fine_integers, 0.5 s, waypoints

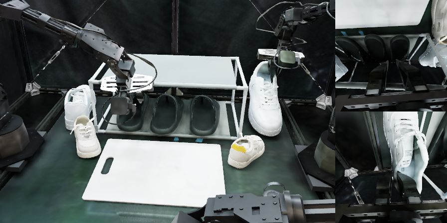R 355 -356 131, 6 5 -100, 1 100 5, 6. L 149 107 126, 52 -9 -85, 3 100 -9, 23. Camera -745 -72 582, 88 8 -48, 9 -100 1
35496,-35620,13094,163,30853,766,633,14922,10695,12584,75,25908,-1276,2279

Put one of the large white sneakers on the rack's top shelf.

35882,-35666,13954,421,30620,853,0,14927,10697,12574,77,25905,-1273,2396
